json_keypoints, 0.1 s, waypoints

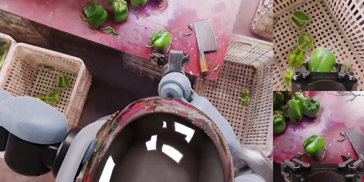R 437 34 467, 64 20 -74, 29 -96 -1, 104. L 33 514 151, 15 -8 -98, -42 -91 0, 69. Camera 63 26 1431, 18 7 -98, 35 -94 0
{"right": {"points": [360.6, 9.8, 555.8, 419.1, 93.3, 467.3, 455.0, -25.0, 465.8]}, "left": {"points": [14.7, 523.5, 269.5, 14.5, 474.1, 151.5, 52.0, 554.4, 151.1]}}

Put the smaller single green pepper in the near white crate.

{"right": {"points": [366.5, 29.4, 538.7, 428.2, 111.6, 451.2, 462.5, -7.1, 451.2]}, "left": {"points": [7.7, 531.0, 234.8, 8.4, 485.3, 116.5, 43.5, 559.7, 116.6]}}
